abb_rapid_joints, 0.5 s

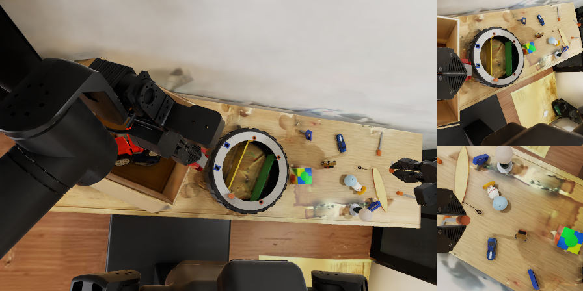R joints 5 -140 40 -82 -22 -53 41, 338 -584 235, 9 -6 -99, 89 46 5, 14. L joints 6 137 29 -111 85 10 -77, 314 113 419, -20 -54 -82, -94 34 0, 0. Camera 277 230 1019, 9 -27 -96, 8 -96 28
T_ROB_R: MoveAbsJ [5.0,-140.3,40.2,-81.9,-22.0,-53.2,41.2], vmax, fine, tool0;
T_ROB_R: g_MoveTo 14.1;
T_ROB_L: MoveAbsJ [6.0,137.3,29.2,-110.7,84.8,10.4,-77.2], vmax, fine, tool0;
T_ROB_L: g_MoveTo 0.0;

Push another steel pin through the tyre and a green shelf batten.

T_ROB_R: MoveAbsJ [15.2,-142.9,34.3,-87.0,-54.9,-58.0,60.1], vmax, fine, tool0;
T_ROB_R: g_MoveTo 0.0;
